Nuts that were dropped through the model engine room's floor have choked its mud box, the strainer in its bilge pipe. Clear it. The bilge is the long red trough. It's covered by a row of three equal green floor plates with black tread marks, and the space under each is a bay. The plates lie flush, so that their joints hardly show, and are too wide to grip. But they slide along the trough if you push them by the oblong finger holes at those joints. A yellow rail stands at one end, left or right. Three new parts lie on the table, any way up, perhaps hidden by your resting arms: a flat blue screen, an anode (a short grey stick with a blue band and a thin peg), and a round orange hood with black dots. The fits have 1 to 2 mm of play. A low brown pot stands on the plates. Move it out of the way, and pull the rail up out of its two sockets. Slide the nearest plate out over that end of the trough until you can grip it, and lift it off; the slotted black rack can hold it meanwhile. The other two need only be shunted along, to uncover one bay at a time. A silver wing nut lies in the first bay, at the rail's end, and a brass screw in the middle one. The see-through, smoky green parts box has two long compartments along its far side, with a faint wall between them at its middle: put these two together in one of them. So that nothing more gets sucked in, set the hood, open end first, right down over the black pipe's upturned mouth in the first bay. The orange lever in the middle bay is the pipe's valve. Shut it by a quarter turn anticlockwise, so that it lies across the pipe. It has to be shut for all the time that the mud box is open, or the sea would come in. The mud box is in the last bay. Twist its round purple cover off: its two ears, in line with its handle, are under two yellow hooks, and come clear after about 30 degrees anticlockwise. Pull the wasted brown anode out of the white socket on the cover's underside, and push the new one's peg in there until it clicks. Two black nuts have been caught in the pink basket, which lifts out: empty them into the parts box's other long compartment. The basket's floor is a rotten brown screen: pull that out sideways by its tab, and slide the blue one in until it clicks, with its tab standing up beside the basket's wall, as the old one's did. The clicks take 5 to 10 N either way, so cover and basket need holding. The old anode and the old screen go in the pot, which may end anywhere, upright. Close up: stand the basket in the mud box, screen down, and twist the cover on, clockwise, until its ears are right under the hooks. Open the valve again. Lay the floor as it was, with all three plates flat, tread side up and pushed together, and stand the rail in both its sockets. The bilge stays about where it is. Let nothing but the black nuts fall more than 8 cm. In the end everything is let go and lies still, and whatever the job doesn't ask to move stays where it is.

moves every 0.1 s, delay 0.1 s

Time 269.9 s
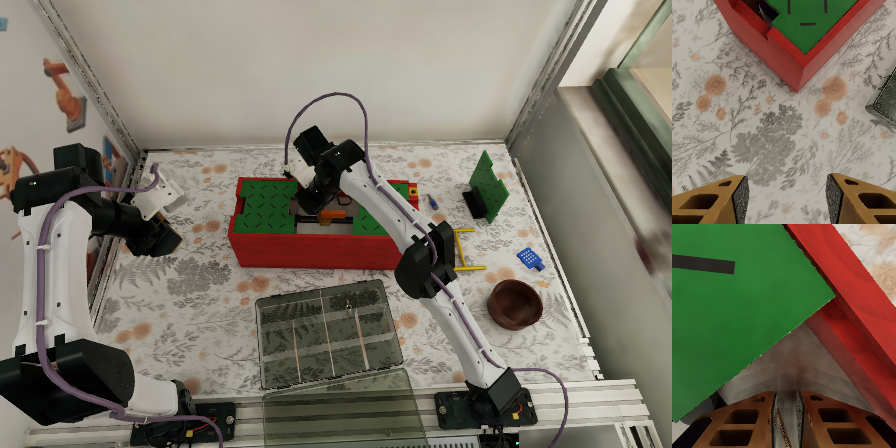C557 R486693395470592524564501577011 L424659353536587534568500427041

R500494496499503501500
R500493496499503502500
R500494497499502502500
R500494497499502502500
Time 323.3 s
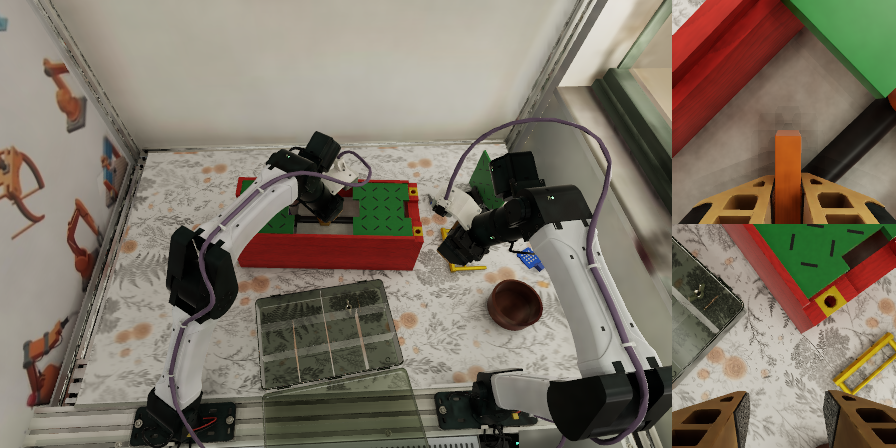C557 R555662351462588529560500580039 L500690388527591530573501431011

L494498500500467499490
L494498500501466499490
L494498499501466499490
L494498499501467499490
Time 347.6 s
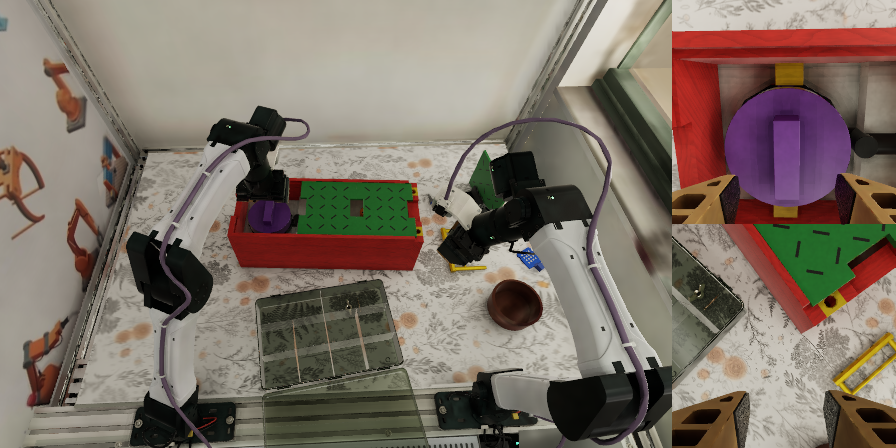C557 R555662351462588529560500580039 L463677387499597525600501498050

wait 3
L500501500
L500504500
L500510500
L500516501499498500500
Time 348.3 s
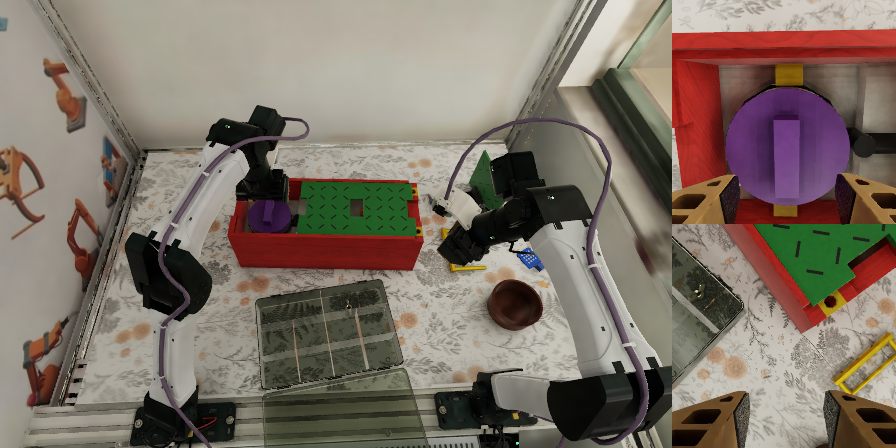C557 R555662351462588529560500580039 L463677387499597525600501498050

L500521502
L501521503
L501520503
L501513503
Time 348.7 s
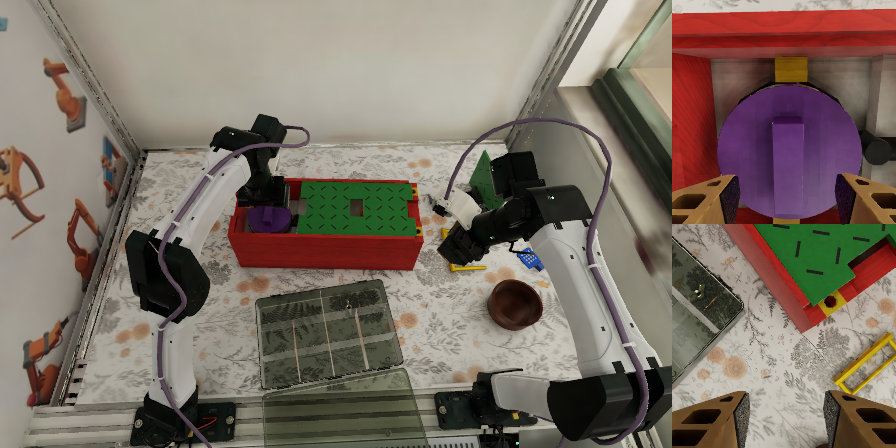C557 R555662351462588529560500580039 L463683386499597523600502498050

L501509504502498499500
L501509503502497499500
L501510502
L501511501
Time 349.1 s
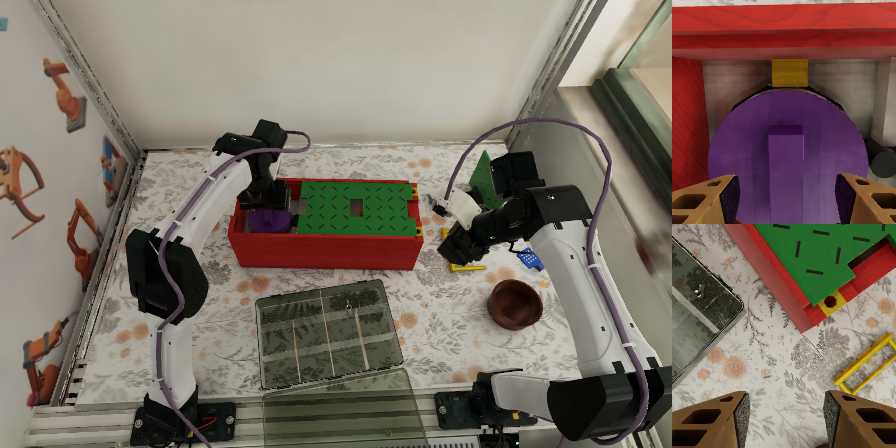C557 R555662351462588529560500580039 L463686387499597524600501498050

L501510501
L501509501
L501506501
L500505501
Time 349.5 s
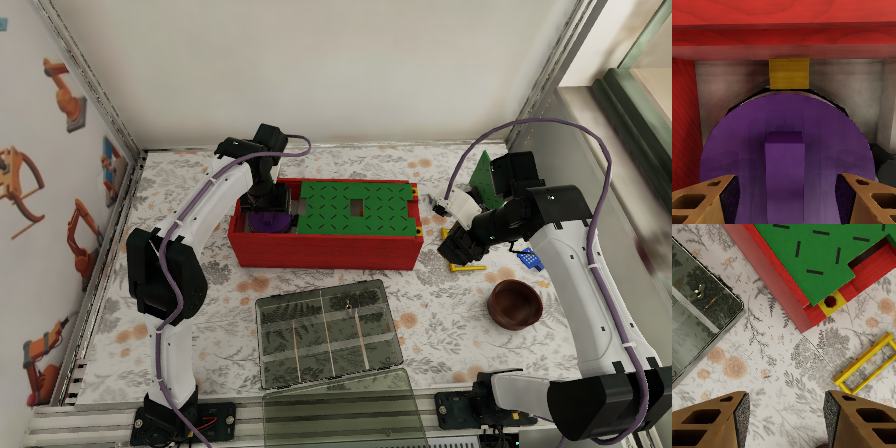C557 R555662351462588529560500580039 L463688387499597525600501498050

L500504500
L500504499
L500504499
L500503499
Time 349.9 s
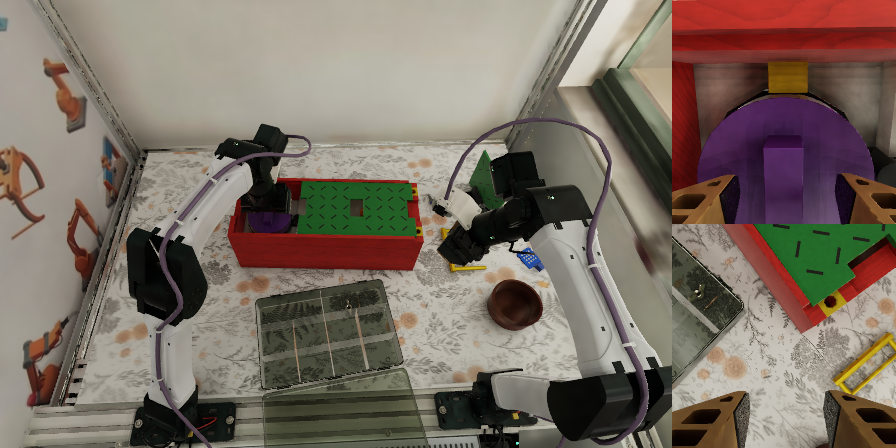C557 R555662351462588529560500580039 L463688387499597525600501498050

L500503499
L500503499
L500503499
L500503499
L500503499
L500503499
L500503499
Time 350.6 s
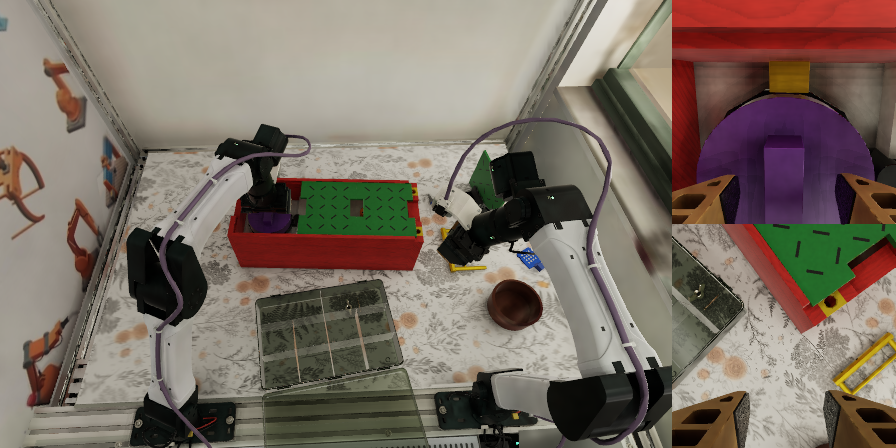C557 R555662351462588529560500580039 L463688387499597525600501500050

hold
hold
hold
hold
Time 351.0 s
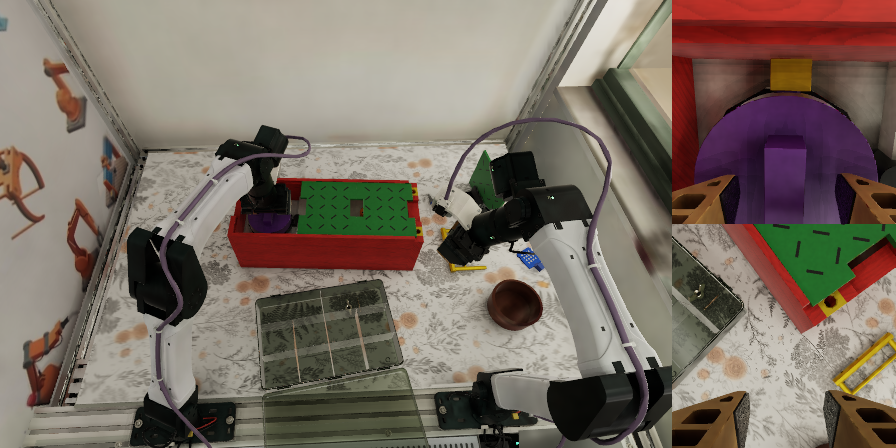C557 R555662351462588529560500580039 L463689387499597525600501500050

L500500500500501501460
L500500500500501501460
L500500500500501501470
L501500500500501500483
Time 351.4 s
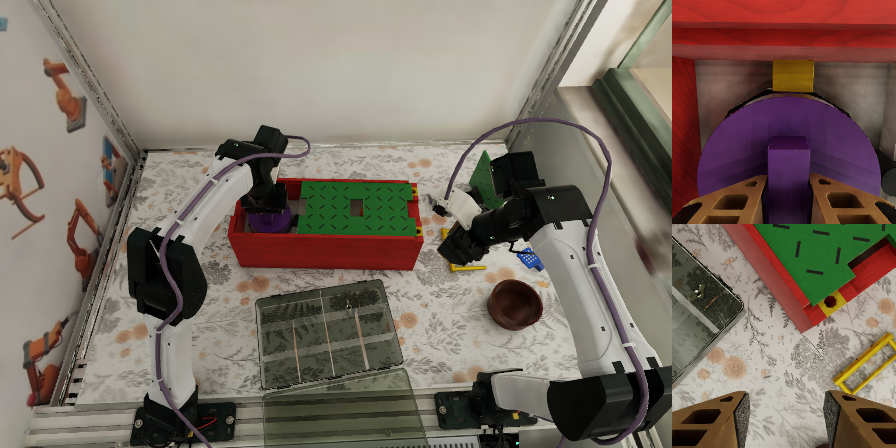C557 R555662351462588529560500580039 L463689387499597525600501501018

L501500499500501500483
L501500499500501500483
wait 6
L500500500500498500490
L500500500500496500490
L499500500500490500490
L499500500500485500490
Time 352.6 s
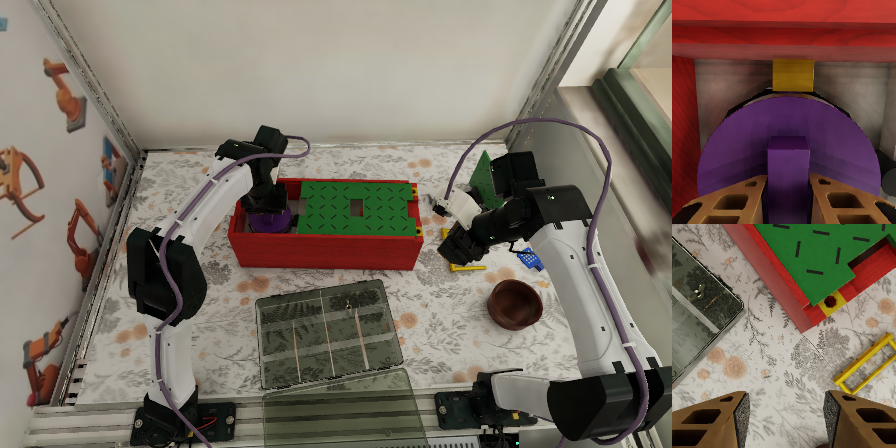C557 R555662351462588529560500580039 L463689387499597525600501502018

L498500501500479501490
L498500501499475501490
L499500501499473502490
L499500502500472502490
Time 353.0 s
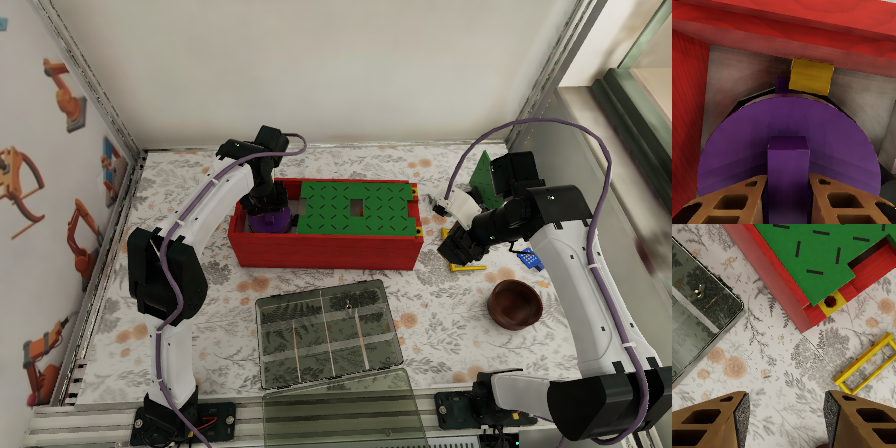C557 R555662351462588529560500580039 L462689387496597525598499519018

L500500502500471502490
L498503501499470503490
L498506502498472504490
L496509501497474505490
